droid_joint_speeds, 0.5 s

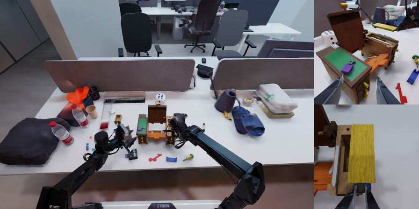R joints 36 95 82 -42 25 32, 391 -108 178, 64 -3 -77, -6 -100 -1, 11. L joints -4 77 36 25 46 15, 359 150 184, 60 -77 -21, -79 -61 -1, 48. Camera -57 29 865, 69 -2 -72, -2 -100 1

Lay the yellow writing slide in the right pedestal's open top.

[0.17, 0.00, -0.06, 0.02, 0.07, 0.10, 1.00, 0.00, 0.00, 0.00, 0.00, 0.00, 0.00, 0.45]
